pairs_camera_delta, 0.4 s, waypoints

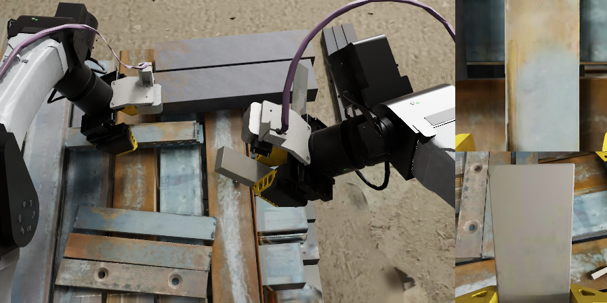R 45 30 619, -73 29 62, 10 -85 51, 32. L -167 -42 833, 42 44 80, 8 85 -51, 65. Camera 735, 0 -50 -86

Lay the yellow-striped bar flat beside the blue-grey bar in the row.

R: position x=+0 y=+0 z=+0 rotation rx=+0.0 ry=+0.0 rz=+0.0 grip=-32 | L: position x=-1 y=+3 z=+6 rotation rx=+0.4 ry=-1.5 rz=+1.5 grip=+1
